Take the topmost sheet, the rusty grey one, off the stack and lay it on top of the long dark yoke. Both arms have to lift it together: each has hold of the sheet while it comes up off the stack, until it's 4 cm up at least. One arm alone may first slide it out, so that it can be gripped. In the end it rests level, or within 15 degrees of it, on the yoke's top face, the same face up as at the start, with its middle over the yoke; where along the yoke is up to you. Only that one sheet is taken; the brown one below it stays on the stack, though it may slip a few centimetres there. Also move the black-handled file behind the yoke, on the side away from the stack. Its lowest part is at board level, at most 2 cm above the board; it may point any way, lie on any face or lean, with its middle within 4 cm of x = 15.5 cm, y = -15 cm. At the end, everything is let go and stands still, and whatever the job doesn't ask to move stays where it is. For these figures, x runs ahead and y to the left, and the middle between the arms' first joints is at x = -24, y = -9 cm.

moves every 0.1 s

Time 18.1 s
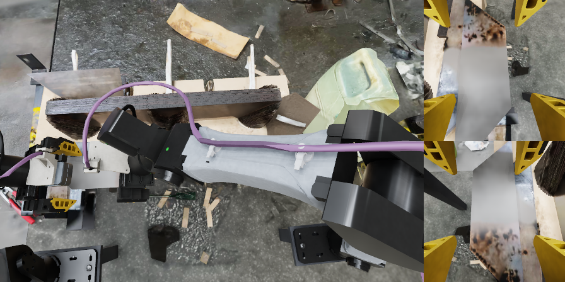C569 R457631282439579500494496600094 L433634277563578506505504400093

R502511499 L494501514502498503500
R502512499 L494502514504498504500
R502512499501499500500 L494503515504498504500
R503511498 L494503514504498504500
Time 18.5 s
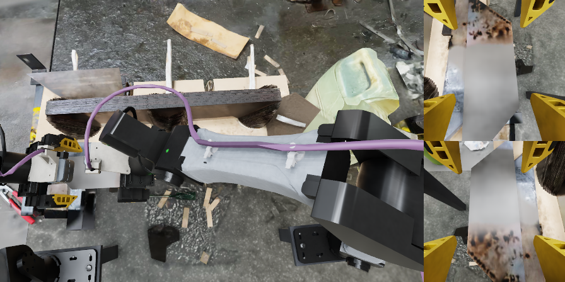C569 R456633282438579500494495600094 L432635279562578508504507400093

R503511498 L495504509501498503500
R503512498500499498500 L496504505499498502500
R504511498 L496503503498498501500
R505511497 L497503502497498501500
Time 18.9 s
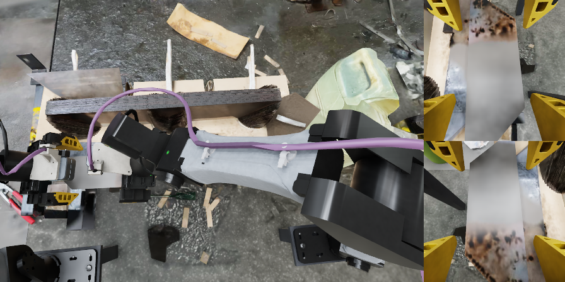C569 R456635282439579500494495600094 L432636280561578509504507400093

R504510498500499498500 L497503501497498501500
R505511497499499497500 L497504501497498501500
R506513497499499497500 L497504501496498501500
R506513497499499497500 L498505500496498500500
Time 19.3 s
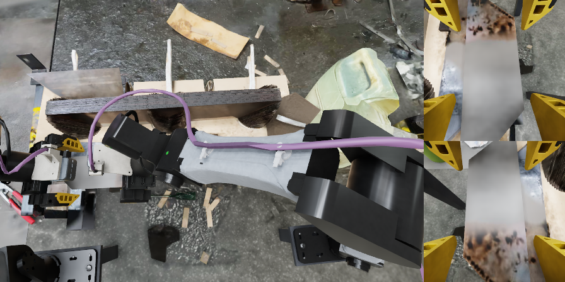C569 R456637282439579500494495600094 L432637280562578507505505400093

R506514497499499496500 L498504500496498500500
R500500500500500500500 L500500500500500500500
R500500500 L500500500500500500500
hold
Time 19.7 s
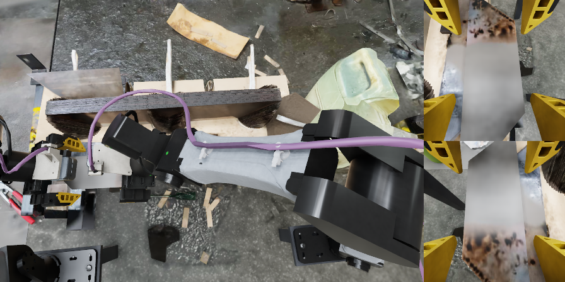C569 R456637282438579500493495600094 L433637280564577507505505400093

hold
R500502500500500500495 L499502500500500501495
R500503500500500500495 L499503500500500501495
R501503500500500500493 L499503499500500501493
R501503499500500499493 L499503498499500501493
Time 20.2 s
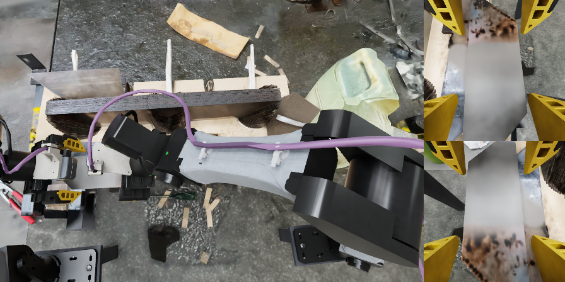C569 R456637282438579500493495600086 L433637281564576508505507400086

R502503499500500499493 L499503497498500501493
R502504499500500499493 L499503497498500501493
R502504499500500499493 L499503496498500501493
R502504499500500499493 L499503496497500501493
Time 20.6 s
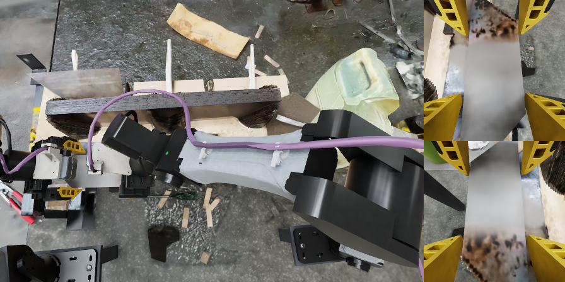C569 R456636282438578500494495600076 L433637281564576509505507400076

R502503499500500499493 L499503496497500501493
R502504499499500499493 L499503496497500501493
R502504499499500499495 L499503496497500501495
R502504499499500499506 L499503496497500501495
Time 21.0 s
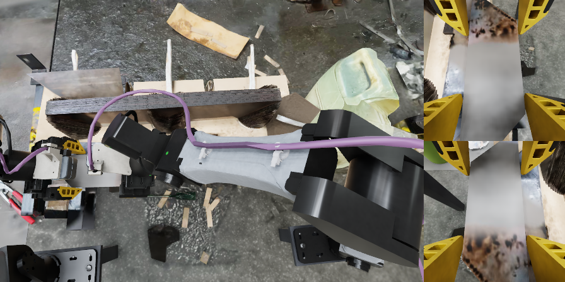C569 R456637282438578500494495600076 L433637281564576509505507400076

R502503499 L499503496497500501506
R502504499 L499503496
R502504499 L499502496
R502503499 L499503496
R502503499 L499503496
R502504499 L499502496
R502503499 L499502496
R502503499 L499503496
R502504499 L499503496
R502504499 L499503496
R502503499 L499502496
R502504499 L499502496
R502504499 L499503496
R502504499 L499502496
R502503499 L499502496
R501491500 L499490497499499501500
R501479500500499500500 L499478499
R500459501 L499459500
R500440503 L500440502500499500500
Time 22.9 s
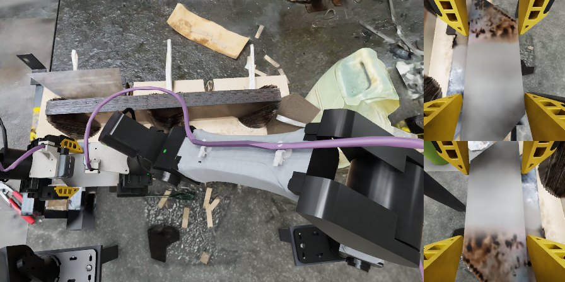C569 R455635282438578500493495600076 L432635281563577508505506400076

R502429509500498500500 L502430508500498499500
R505427514 L504429512500498497500
R505442522 L504444521499498497500
R505455527498497499500 L504458527498498496500
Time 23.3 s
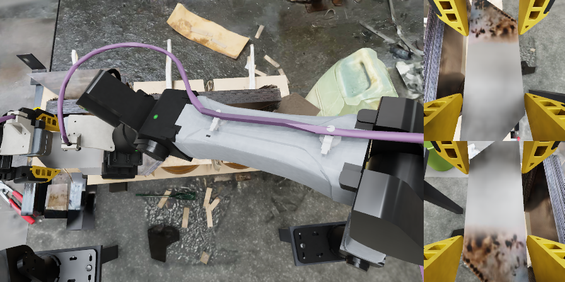C569 R453616290437578501492492599076 L430615289561579511506509401076

R505468526498498499500 L505472526498498496500
R502481530497497499500 L502484531498498497500
R499488534498497500500 L499491534498497498500
R498490534498497500500 L498492535498498499500
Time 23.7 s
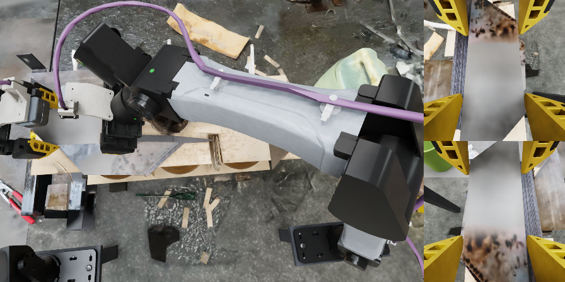C569 R453612301439579499491495599076 L430612299563577510508507401076

R499494533 L499496533
R499497529 L499499530500498499500
R500499525 L500501526
R500499522 L500501523
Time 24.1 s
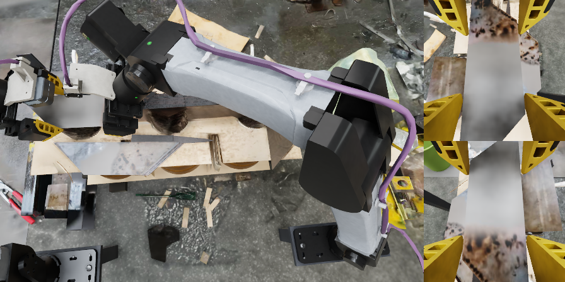C569 R452614310439579496490497599076 L429614308563577509509505400076

R500496518 L500498519
R501497513 L500499514
R501499509 L501500510
R501500507 L501502508
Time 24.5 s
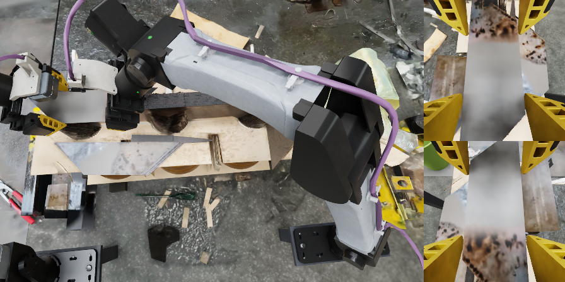C569 R452616313439579496490497599076 L429616311563577509509505401076

R501502507 L500504508
R500503506 L500505507
R500505505 L500507507
R500504504 L500506505
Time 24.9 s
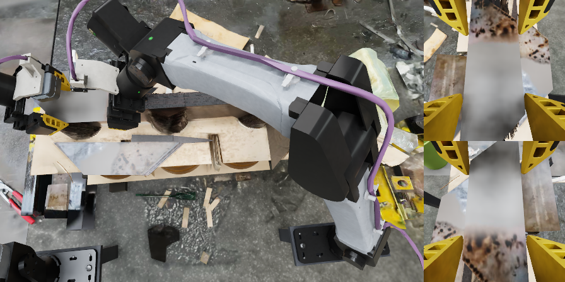C569 R452617314439579496490497599076 L429618312563577510509505401076

R500503504 L500504505
R500500503 L500502504
R500500503 L500502504
R500500503 L499502504
R500500503 L500502504
R500500503 L500502504
R500500503 L500502504
R500500503 L500502504
R500500502 L499501503
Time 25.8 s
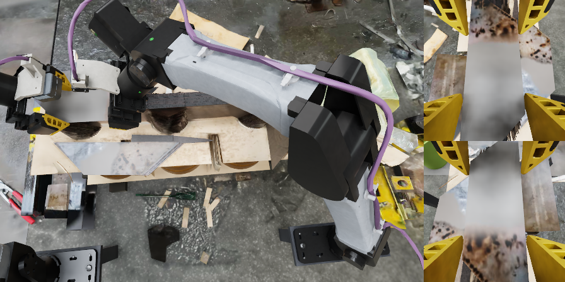C569 R452618314439579497490496599076 L429618312563577510509506401076

L499501503
L500501503
L499501503
R500499500501499501518 L499500502501499500518
R501498499501499501518 L500498501501499500518
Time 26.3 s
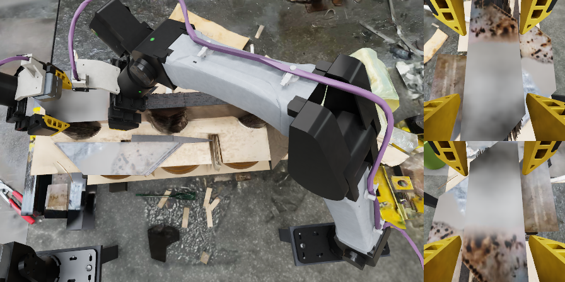C569 R451618315438579497489495599087 L429618312563577511509506401087

R501489498501499500512 L500489500501499500511
R501479498 L500478501
R501463498 L500463501
R501449498 L500449501
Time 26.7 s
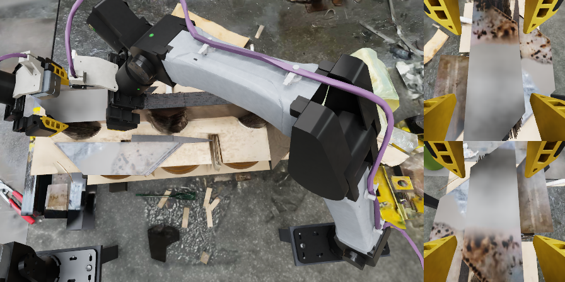C569 R450613316437578498489494599093 L429616313563577511509507401092

R514453494500500499500 L490445497501493500500
R528466489498501496500 L480447490500487500500
R533480486497501494500 L481457487499486499500
R538478481498502495500 L475462488500485500500
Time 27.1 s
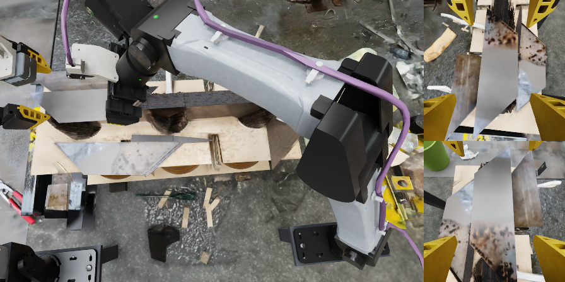C569 R454609316439579498490495599093 L425606313562577516516507402092

R541476476500502497500 L475468488500485500500
R546477472501502498500 L472469488501484500500
R533475481503502500500 L478471490501487500500
R530476486505503501500 L488475492502492500500
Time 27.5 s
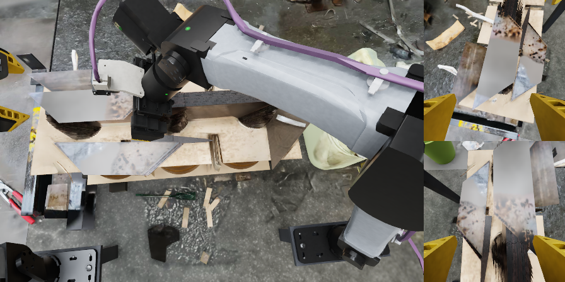C569 R467608307443582495490499600093 L416602310559577523530506405092

R531480486506504501500 L497479494501496500500
R540485480505504499500 L499480495502497500500
R531482486505504500500 L499480496502497501500
R529483488505504501500 L498480497503497501500
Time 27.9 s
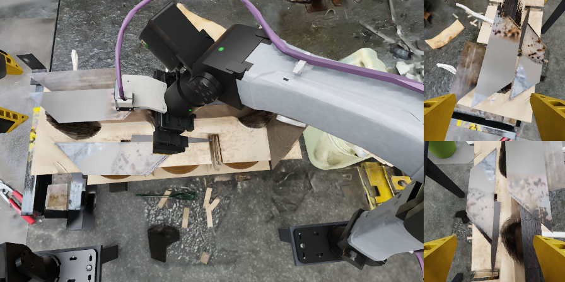C569 R477608301444583497492498600093 L416602310559577523531504405092

R531490488505504501500 L498480497503498501500
R539498482504505499500 L498480497503498501500
R530494488504504499500 L498480497503498501500
R521499492504504500500 L498480497503498501500
